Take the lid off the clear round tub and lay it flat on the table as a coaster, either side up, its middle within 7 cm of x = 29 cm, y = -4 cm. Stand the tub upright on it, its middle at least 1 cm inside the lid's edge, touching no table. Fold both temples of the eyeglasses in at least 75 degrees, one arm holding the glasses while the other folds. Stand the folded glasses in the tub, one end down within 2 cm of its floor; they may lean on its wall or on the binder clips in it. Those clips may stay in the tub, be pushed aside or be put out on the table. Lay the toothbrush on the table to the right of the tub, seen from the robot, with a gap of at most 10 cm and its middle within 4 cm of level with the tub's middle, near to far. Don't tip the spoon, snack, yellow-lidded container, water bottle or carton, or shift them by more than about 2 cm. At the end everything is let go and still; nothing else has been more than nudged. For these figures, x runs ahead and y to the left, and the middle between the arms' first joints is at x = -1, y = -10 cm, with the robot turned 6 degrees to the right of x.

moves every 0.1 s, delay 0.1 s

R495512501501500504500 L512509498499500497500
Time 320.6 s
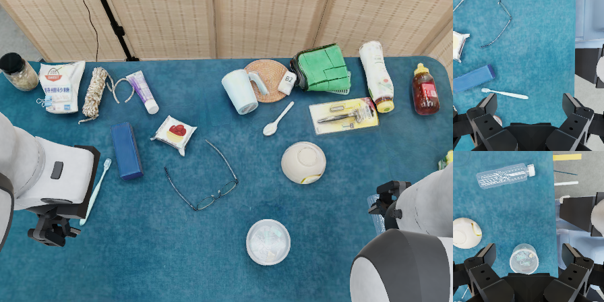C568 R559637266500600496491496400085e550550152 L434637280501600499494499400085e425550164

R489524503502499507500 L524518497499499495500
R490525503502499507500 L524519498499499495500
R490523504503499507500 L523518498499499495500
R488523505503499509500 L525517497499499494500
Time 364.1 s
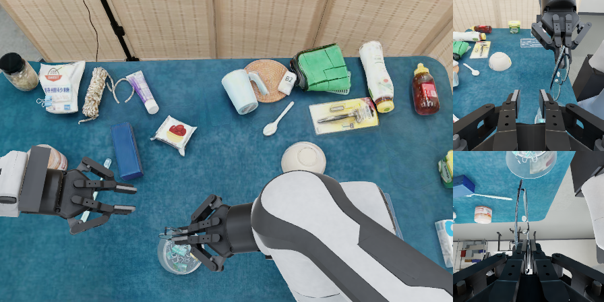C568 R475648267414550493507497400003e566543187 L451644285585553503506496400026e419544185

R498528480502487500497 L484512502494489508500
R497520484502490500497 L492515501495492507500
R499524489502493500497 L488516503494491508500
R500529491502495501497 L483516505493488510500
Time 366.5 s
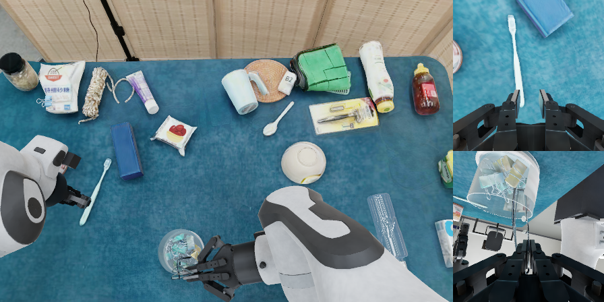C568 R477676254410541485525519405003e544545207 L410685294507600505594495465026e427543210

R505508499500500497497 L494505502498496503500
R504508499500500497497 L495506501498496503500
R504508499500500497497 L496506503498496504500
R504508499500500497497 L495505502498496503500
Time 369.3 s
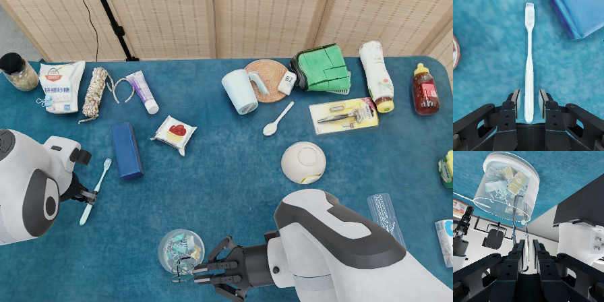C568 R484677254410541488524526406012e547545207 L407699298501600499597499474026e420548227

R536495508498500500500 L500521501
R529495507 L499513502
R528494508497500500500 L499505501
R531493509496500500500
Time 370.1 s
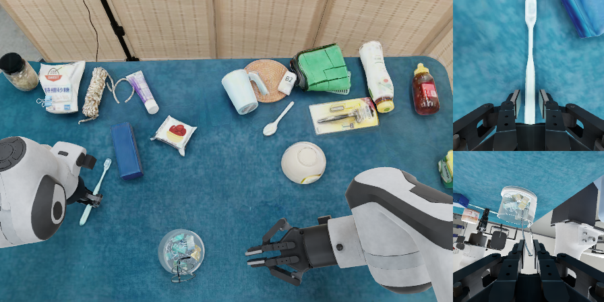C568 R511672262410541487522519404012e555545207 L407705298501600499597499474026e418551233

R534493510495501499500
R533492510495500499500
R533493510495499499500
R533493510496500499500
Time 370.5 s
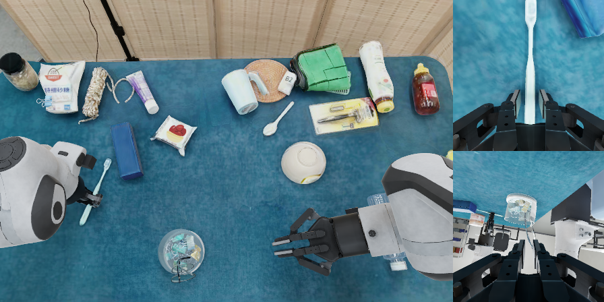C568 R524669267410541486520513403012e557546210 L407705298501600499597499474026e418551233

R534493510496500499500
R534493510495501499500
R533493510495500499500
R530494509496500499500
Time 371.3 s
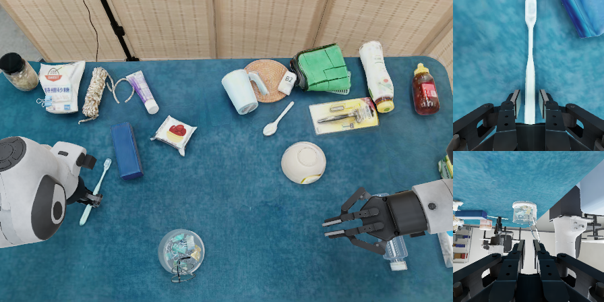C568 R548663275410540485518504402012e557549220 L407705298501600499597499474026e418551233

R512498503
R510497502
R509499502498499499500
R508500502
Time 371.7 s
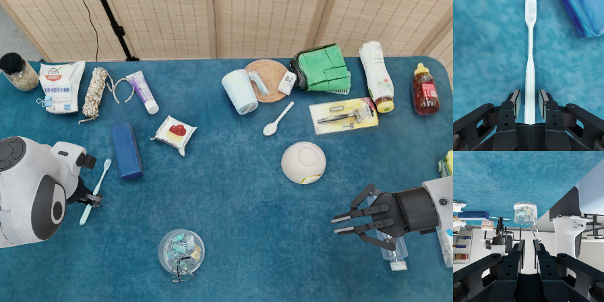C568 R552662276410541485518502402012e557550222 L407705298501600499597499474026e418551233

R508499502498500499500
R508498501
R507499500
R504500500
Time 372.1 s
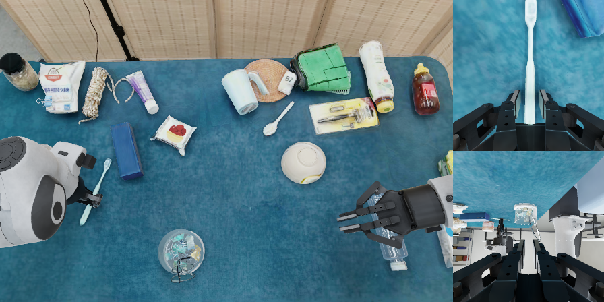C568 R555662277410541485517501401012e557551224 L407705298501600499597499474026e418551233

hold
hold
hold
hold
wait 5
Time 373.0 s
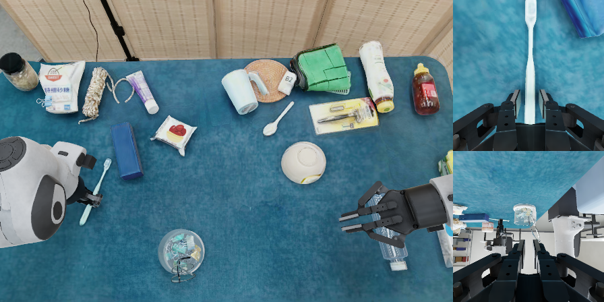C568 R555662277410541484518500402012e557552224 L407705298501600499597499474026e418551233

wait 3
L501501501501501500474
L501500501501501500474
L500500501501500500477
L498499499500500500487
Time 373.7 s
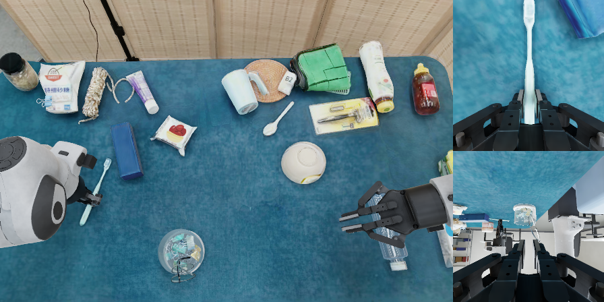C568 R555662277410541484518500402012e557552224 L407705298501600500596499474013e418550232

L498487499500500500488
L499476499500500500488
L500468499500500500488
L502471498
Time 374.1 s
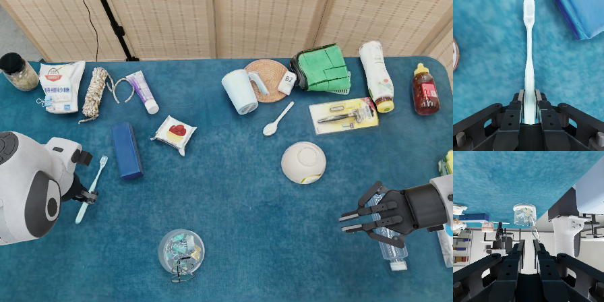C568 R555662277410541484518500402012e557552224 L406699298500600500597500474012e420548228

L501486498
L501497499
L501503499
hold
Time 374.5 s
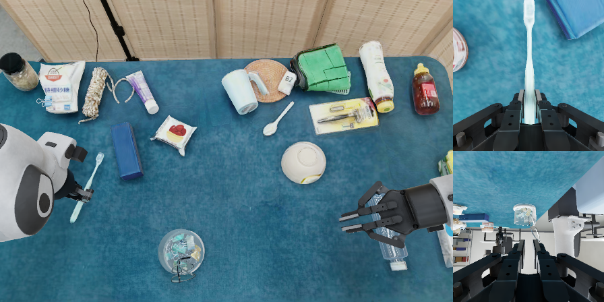C568 R555662277410541484518500402012e557552224 L407693298500600499597500474012e422546222

hold
hold
hold
L514494498501499500490
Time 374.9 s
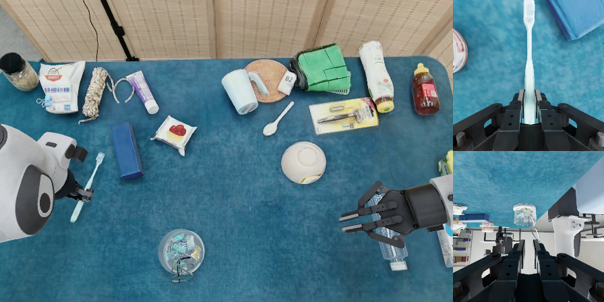C568 R555662277410541484518500402012e557552224 L407694298500600500596499474012e423546221

L528489496501498500490
L530488495500497500490
L527489495
L526489496500497500490
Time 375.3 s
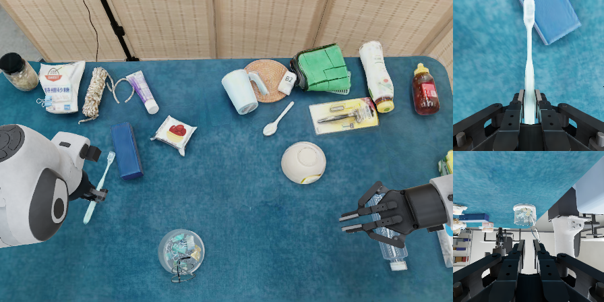C568 R555662277410541484518500402012e557552224 L416690297500600500597500476012e426544216

L534487495500497500490
L523492495
L519493497499498500490
L523493497500496500490
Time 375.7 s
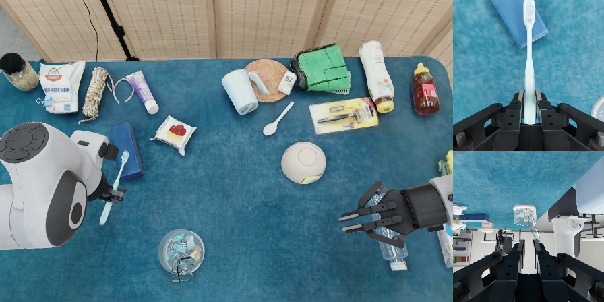C568 R555662277410541484518500402012e557552224 L427685295500600500598500479012e430543210

L537489495500497500490
L524492496
L519496496499498500490
L523497497500497500490
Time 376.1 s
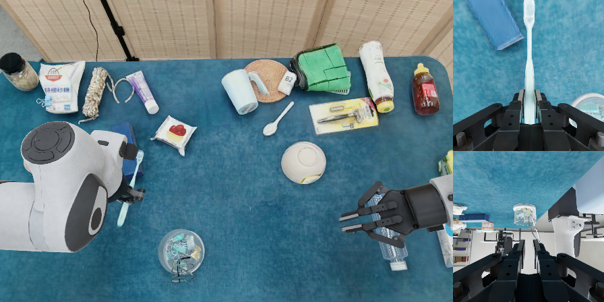C568 R555662277410541484518500402012e557552224 L438682294500600501598500482012e433543206

L538494495500497500490
L524495496
L519497497499498500490
L525499498499497500490
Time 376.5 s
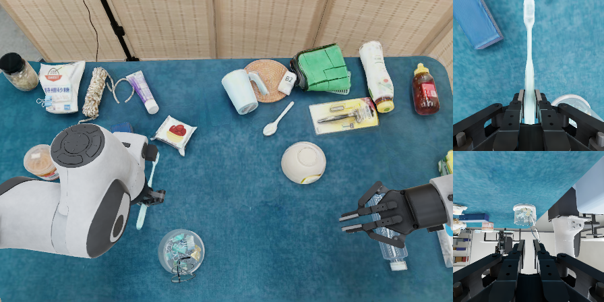C568 R555662277410541484518500402012e557552224 L449681293501600501599500486012e435543204

L539498495500497500490
L525499497
L518500497500497500490
L524500498500497500490
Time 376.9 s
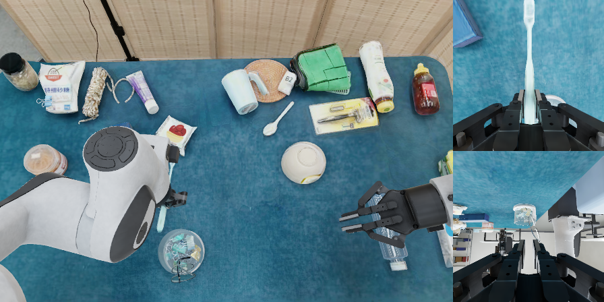C568 R555662277410541484518500402012e557552224 L461680291501600501599499489012e436543204

L539501496500497501490
L525501498
L519501499499498501490
L524501497499497500490
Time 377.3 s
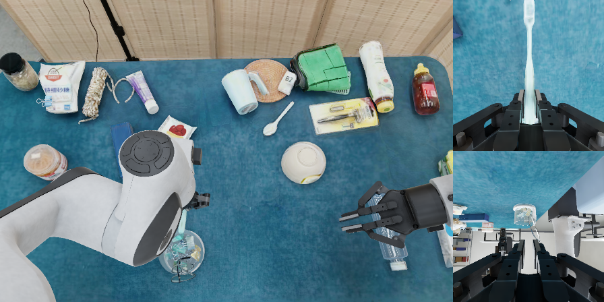C568 R555662277410541484518500402012e557552224 L472680290500600501600500493012e438543206

L538501494
L524501496
L517503495500497500490
L522506490500496500490
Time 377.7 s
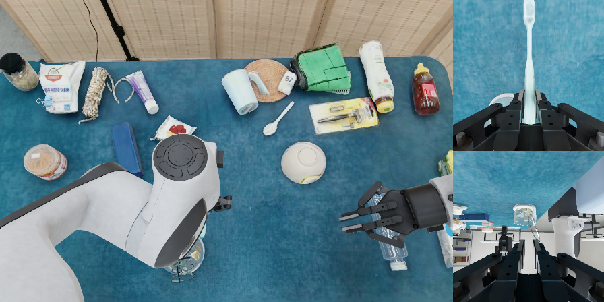C568 R555662277410541484518500402012e557552224 L483680288501600501600500496012e439544209

L535508484500497500490
L521505491
L511508490500498501490
L511513482500497501490
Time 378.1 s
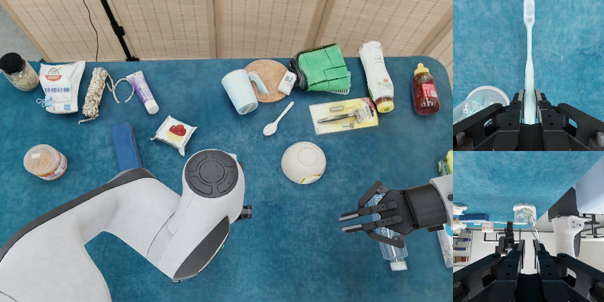C568 R555662277410541484518500402012e557552224 L493683283501600500600499499012e441544211

L522518472501496500490
L514510484
L506510487
L507514481500498500490
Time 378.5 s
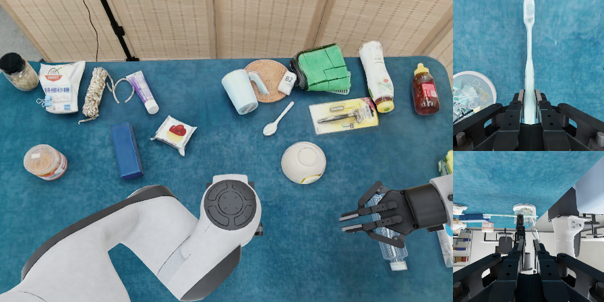C568 R555662277410541484518500402012e557552224 L499688275500600501600500503012e442545213

L512520470500497500490
L508512481
L504511491501498500490
L503514492
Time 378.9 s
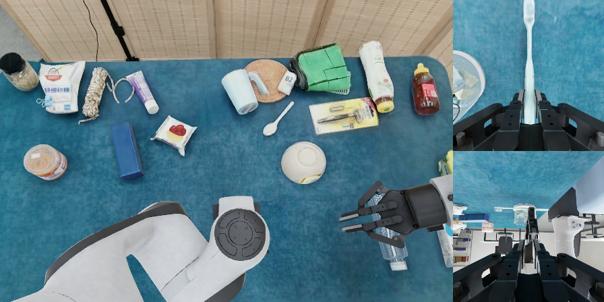C568 R555662277410541484518500402012e557552224 L502693266500600501600500506012e444546216

L505516488
L503514494
L500510500
L500512498
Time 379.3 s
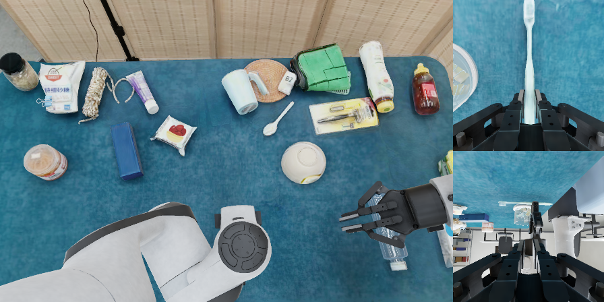C568 R555662277410541484518500402012e557552224 L503699263500600501600500507012e445547221

L501507499
L501505501
L500506501
L500509499
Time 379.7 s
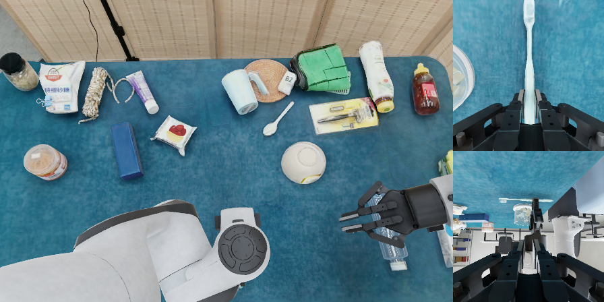C568 R555662277410541484518500402012e557552224 L503702262500600501600500507012e445549225

L501508500
L501507501
L501505501
L500503501
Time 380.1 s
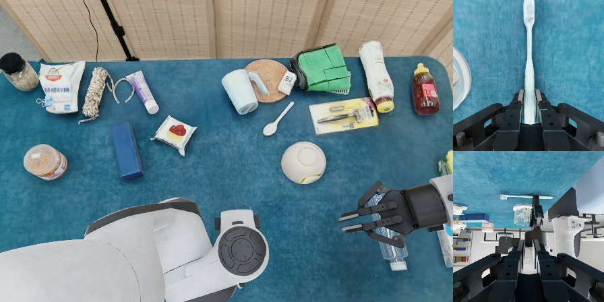C568 R555662277410541484518500402012e557552224 L503705262500600501600500507012e446550228

hold
hold
hold
hold
L500500500500499500516
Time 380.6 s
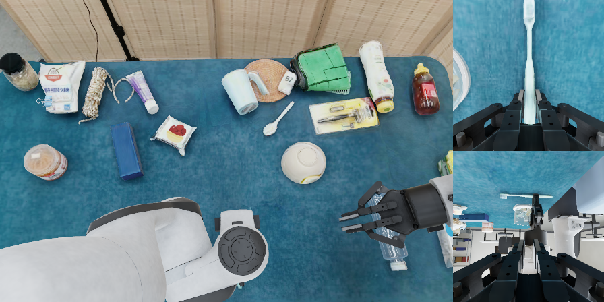C568 R555662277410541484518500402012e557552224 L503705262500600501600500507012e447550229

L500500500500499500516
L500500500500500500516
L500500500500500500507
hold
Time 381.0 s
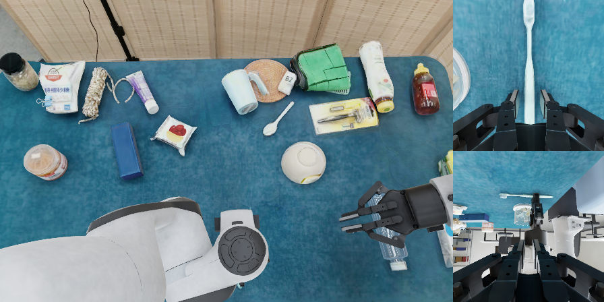C568 R555662277410541484518500402012e557552224 L503705262500600501600500508028e446550228

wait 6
L501481500
L501462501
L502445505
L505443506
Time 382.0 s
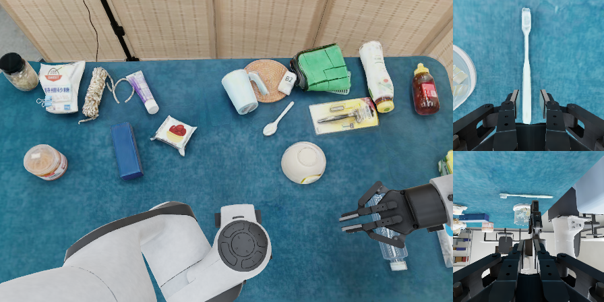C568 R555662277410541484518500402012e557552224 L504695264501600502600499508028e444547218

L511445510
L510446514
L509452513
L508457511
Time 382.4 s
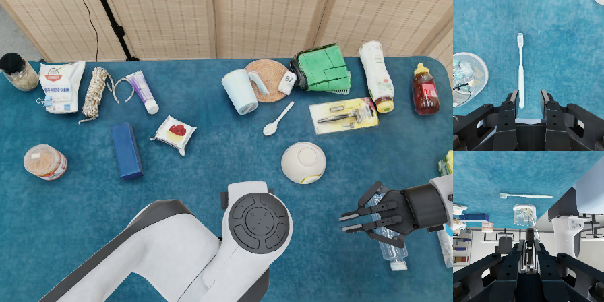C568 R555662277410541484518500402012e557552224 L508672269501600502600499508028e442543196

L504478504
L501495500
L499505497
hold
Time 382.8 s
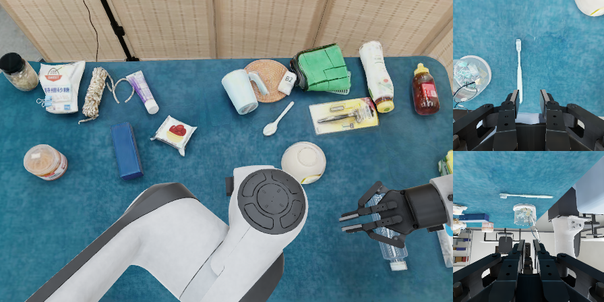C568 R555662277410541484518500402012e557552224 L509664271500600501600500508028e440543192

hold
hold
hold
hold
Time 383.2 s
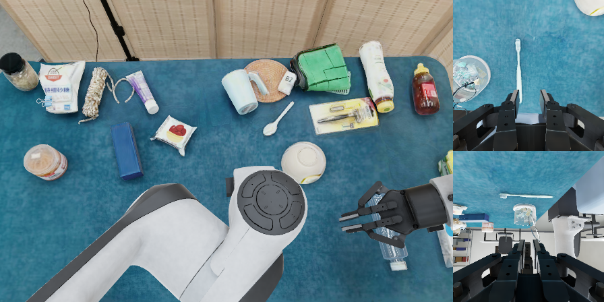C568 R555662277410541484518500402012e557552224 L509664271500600501600499508028e440543192

hold
hold
hold
hold
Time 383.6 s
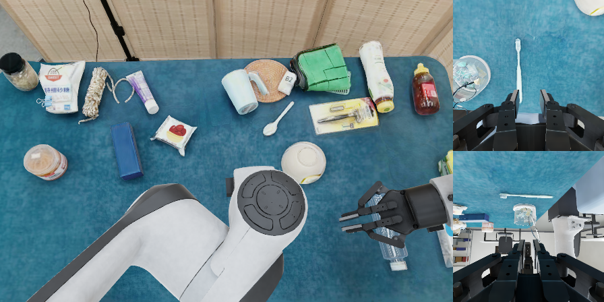C568 R555662277410541484518500402012e557552224 L509664271500600501600500508028e440543192

hold
hold
hold
hold
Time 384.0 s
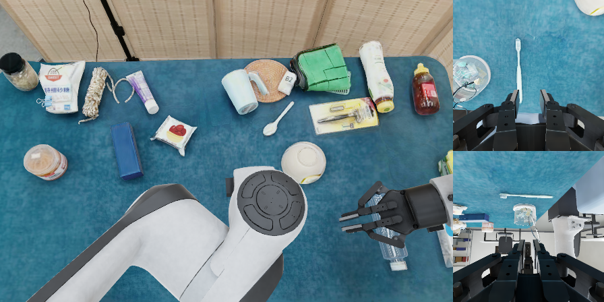C568 R555662277410541484518500402012e557552224 L509664271500600501600500508028e440543192

done
